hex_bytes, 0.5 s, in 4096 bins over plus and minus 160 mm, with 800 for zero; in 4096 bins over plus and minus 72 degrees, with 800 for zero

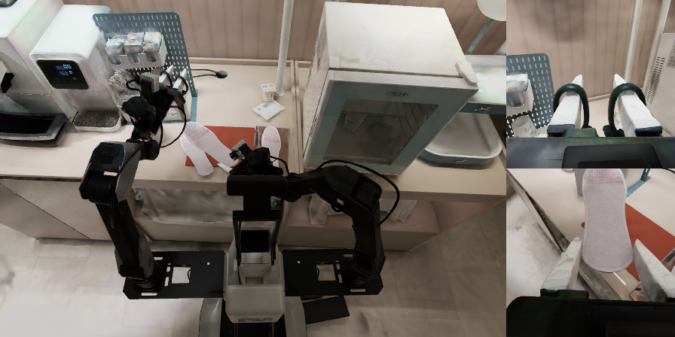R -73 774 500, -65 41 64, 70 0 72, 60. L -219 569 670, 37 -25 89, 92 -1 -38, 39. Camera 966, 1 86 51, 100 -1 0

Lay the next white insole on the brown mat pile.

7F07D781B8017FD7FD8CF800800800800800800DBC
